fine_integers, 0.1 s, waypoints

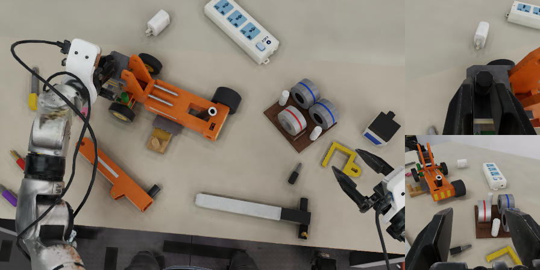R 305 -215 160, 68 71 -20, 72 -69 0, 48. L 453 230 113, 83 -24 -51, -28 -96 0, 14. Camera 60 -6 935, 32 5 -95, 15 -99 0
30458,-21541,15972,-19428,-8269,-15866,4814,45260,23047,11329,25897,-3726,14731,1393

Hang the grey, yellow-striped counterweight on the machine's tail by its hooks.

30481,-21583,15941,-19407,-8330,-15804,4810,45269,23040,10898,25852,-3804,14743,0
